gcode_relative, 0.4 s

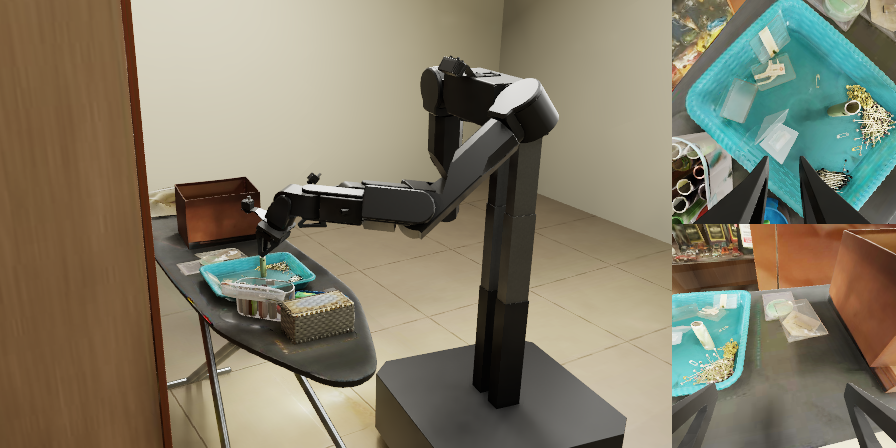R 449 -239 107, 93 -2 -36, -3 -100 -2, 99. L 607 -9 116, 31 -33 -89, -68 -73 4, 23. Camera 1033 1686 823, -32 -88 -34, -94 34 0

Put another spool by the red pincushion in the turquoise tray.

T2 G91 G1 X16.4 Y52.7 Z-1.9 A5.0 B0.2 C-4.0 S22.7
